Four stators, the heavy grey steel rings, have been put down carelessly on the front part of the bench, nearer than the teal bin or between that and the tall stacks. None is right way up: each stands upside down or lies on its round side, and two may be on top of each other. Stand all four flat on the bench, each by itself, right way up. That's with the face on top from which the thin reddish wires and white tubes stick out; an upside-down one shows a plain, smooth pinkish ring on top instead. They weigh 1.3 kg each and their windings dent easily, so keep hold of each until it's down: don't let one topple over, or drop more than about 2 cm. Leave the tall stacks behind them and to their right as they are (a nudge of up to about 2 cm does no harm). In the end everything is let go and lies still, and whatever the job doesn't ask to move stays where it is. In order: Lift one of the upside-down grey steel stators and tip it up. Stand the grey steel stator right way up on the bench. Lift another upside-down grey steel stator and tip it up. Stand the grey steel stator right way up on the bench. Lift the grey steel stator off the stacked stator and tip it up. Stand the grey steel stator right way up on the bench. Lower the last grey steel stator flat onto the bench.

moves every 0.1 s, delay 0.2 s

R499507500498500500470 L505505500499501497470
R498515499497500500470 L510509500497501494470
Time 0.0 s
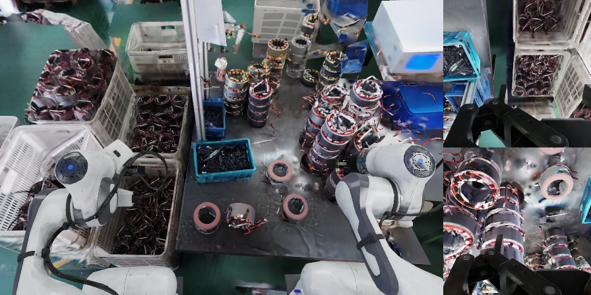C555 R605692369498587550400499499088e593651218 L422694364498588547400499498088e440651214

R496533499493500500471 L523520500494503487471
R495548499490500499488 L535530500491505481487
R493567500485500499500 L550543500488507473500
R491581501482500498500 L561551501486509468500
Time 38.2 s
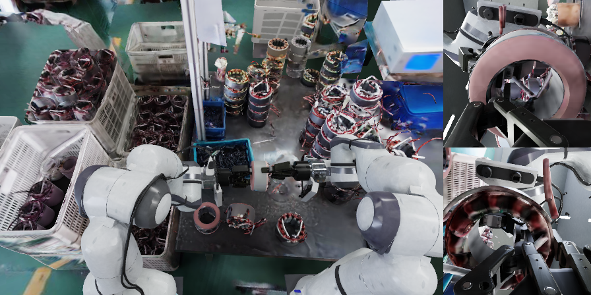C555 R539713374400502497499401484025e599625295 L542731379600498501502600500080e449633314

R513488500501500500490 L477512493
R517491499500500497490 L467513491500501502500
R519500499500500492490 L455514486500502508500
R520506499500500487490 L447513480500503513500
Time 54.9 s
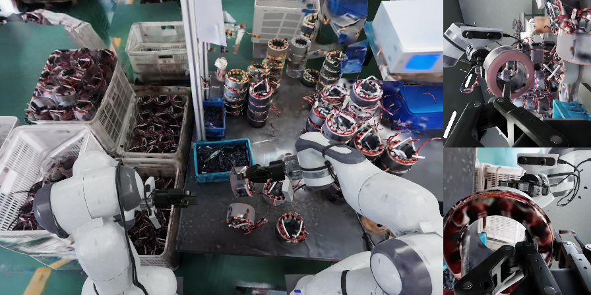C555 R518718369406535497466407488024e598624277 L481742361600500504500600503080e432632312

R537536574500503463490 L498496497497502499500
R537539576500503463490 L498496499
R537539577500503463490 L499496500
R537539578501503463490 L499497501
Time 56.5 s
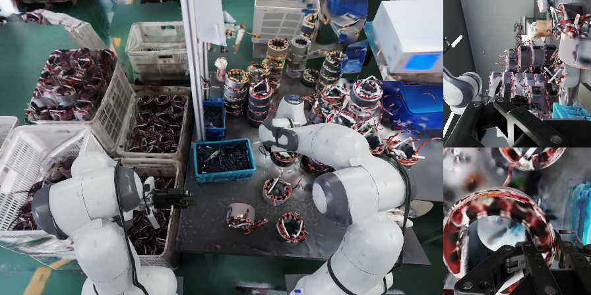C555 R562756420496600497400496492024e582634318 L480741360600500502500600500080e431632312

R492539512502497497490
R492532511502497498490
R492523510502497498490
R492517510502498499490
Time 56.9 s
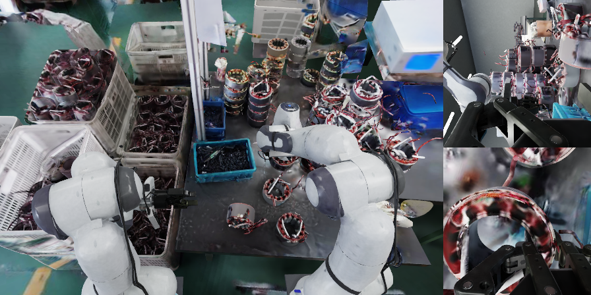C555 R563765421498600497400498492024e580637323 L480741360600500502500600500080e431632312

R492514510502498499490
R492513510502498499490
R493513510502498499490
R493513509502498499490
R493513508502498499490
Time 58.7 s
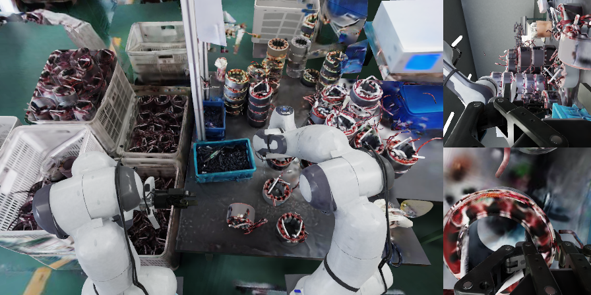C555 R561771425499600500400499490024e578640327 L481741360600500502500600500080e431632312

R501499495
R501500495
R500501496
R500500498
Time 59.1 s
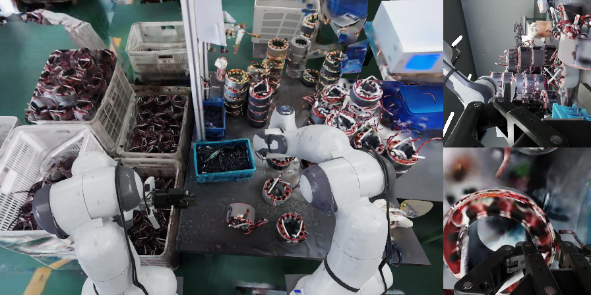C555 R561771424499600500400499490024e578640327 L481741360600500502500600500080e431632312

hold
hold
hold
hold
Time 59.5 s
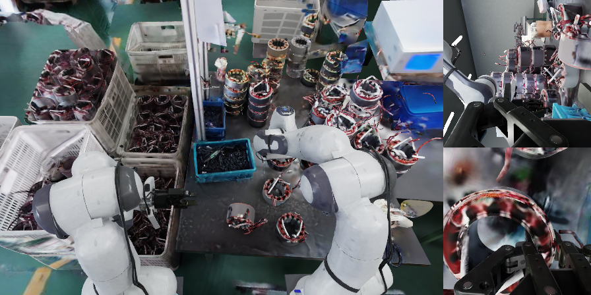C555 R561771423499600499400499490024e578640327 L481741360600500502500600500080e431632312

R499507501499500500490
R499513502498500499490
R498523503497500499490
R498533504496500499490
R497534506497500499490
R496532509
R495525512
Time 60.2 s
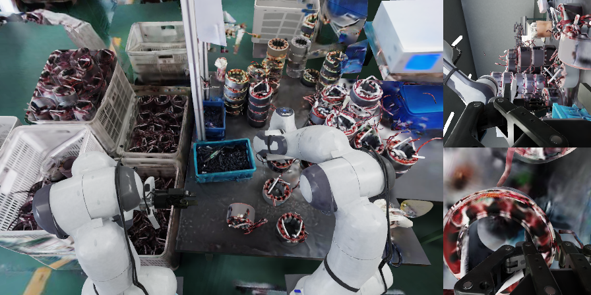C555 R561773421500600496400500490024e578640327 L481741360600500502500600500080e431632312

R494519514
R494513514
R494511513
R495510512
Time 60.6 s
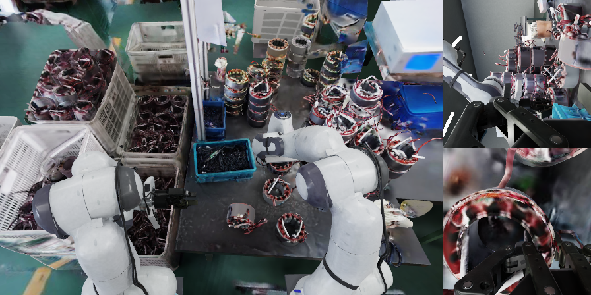C555 R562779421501600494401500490024e577643330 L481741360600500502500600500080e431632312

R495510511
R495509511501500502528
R495509511501500501528
R496503510501500501528
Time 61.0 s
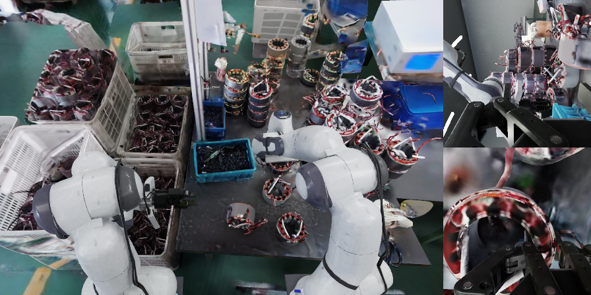C555 R561779421501600494401500490024e577643331 L481741360600500502500600500080e431632312

R497501505500500501518
R500496497498500501505
R501489493496500500500
R502472493496500500500
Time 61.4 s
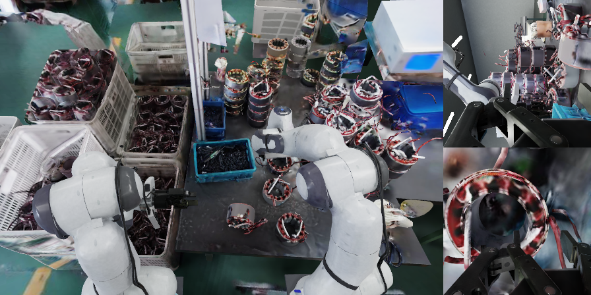C555 R560774426500600498401500490052e577642330 L481741360600500502500600500080e431632312

R502458493496500499500
R500453488497496497500
R498454482497493494500
R492469472497485489500
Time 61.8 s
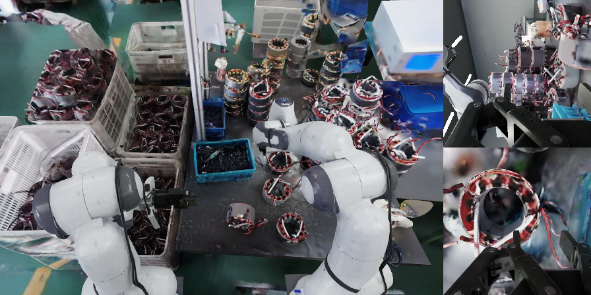C555 R560761426500600498401500489052e579638324 L481741360600500502500600500080e431632312

R485483463497478485500
R476502454497470480506
R471517446497465477506
R470525440497462475506
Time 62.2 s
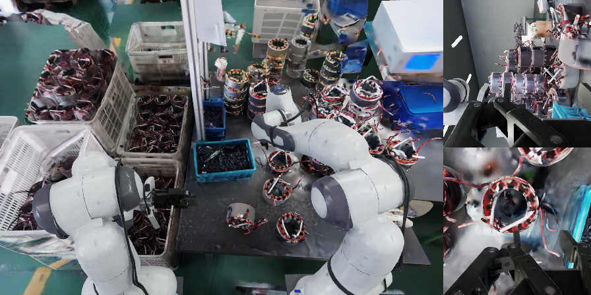C555 R560744423509600499403509477052e581633316 L481741360600500502500600500080e431632312

R471527438497460474500
R474525437496460474500
R475523437496460474500
R477521438496459474500
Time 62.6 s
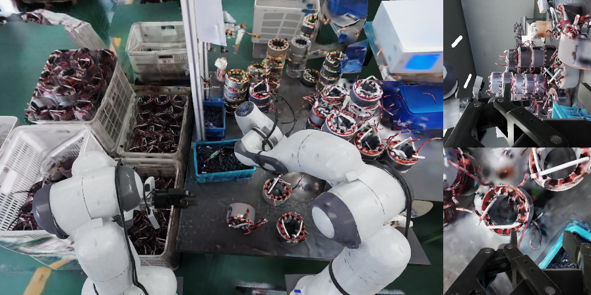C555 R550742408537592510427535441058e577630307 L481741360600500502500600500080e431632312

R477520438496459473500
R477520438495458473500
R478520438495458472500
R478520438494457471500
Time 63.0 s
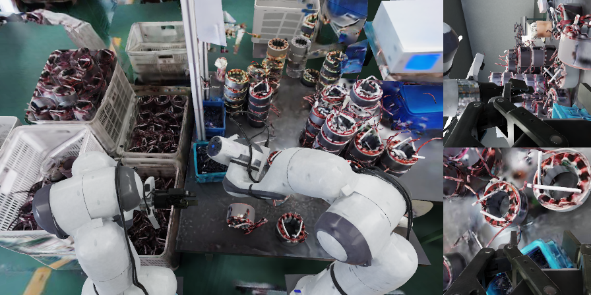C555 R542743396553581526462550422058e575628301 L481741360600500502500600500080e431632312

R479519439494457470500
R480519439493457469500
R480519439493457469500
R481519440494458468500
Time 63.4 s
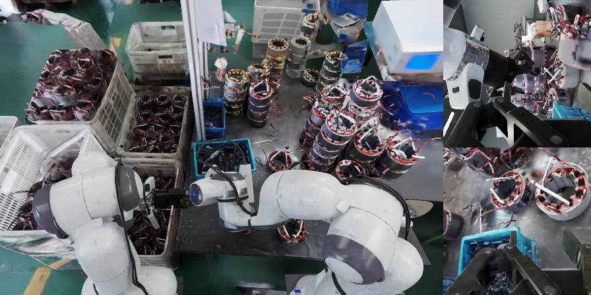C555 R533743381557565550510555417058e574627294 L481741360600500502500600500080e431632312

R481518440494458468500
R482518440495458467500
R482518440495458466500
R484520442495458466500
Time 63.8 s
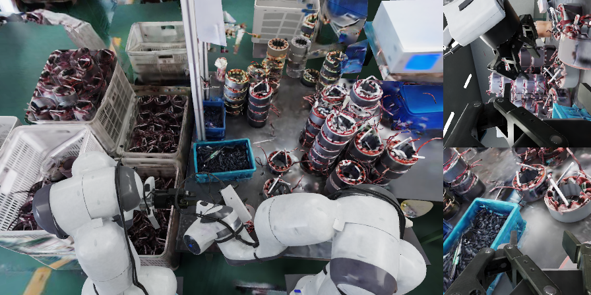C555 R522743365546548575561544434058e572626288 L481741360600500502500600500080e431632312

R485522443496459466500
R490533450496465469500
R494543456496470472500
R500555467496478477500
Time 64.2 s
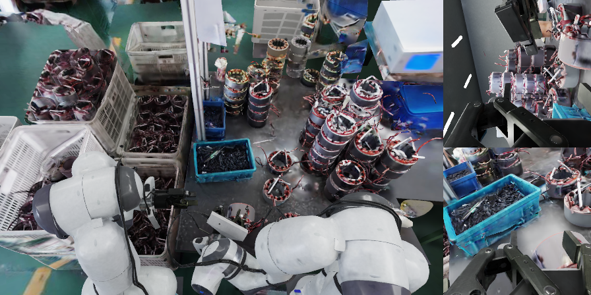C555 R513743352527538589589526462058e572626283 L481741360600500502500600500080e431632312

R503565476495485481500
R506568483494492485500
R508567487494497488500
R509556489494499490500
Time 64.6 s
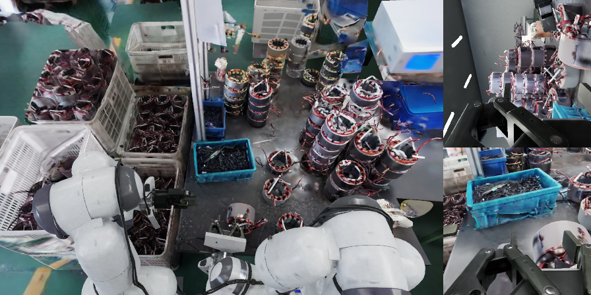C555 R509749343508533594599509489058e569627282 L481741360600500502500600500080e431632312

R508545490495500492500
R507536490495500492500
R508531491495501493500
R509529491495501493500
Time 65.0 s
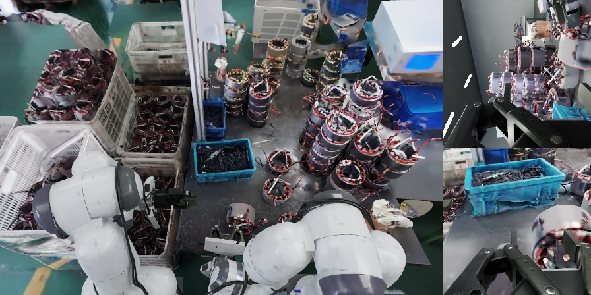C555 R509757342507533594599506491058e561630286 L481741360600500502500600500080e431632312

R510529491495501493500
R510528491495501493500
R508524492495501494500
R505517494496501496500
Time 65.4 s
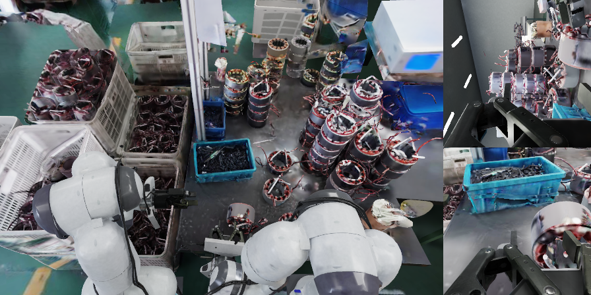C555 R509759342507534594599504491058e559631287 L481741360600500502500600500080e431632312

R503509496497501497500
R502502498
R502498499
R502495499
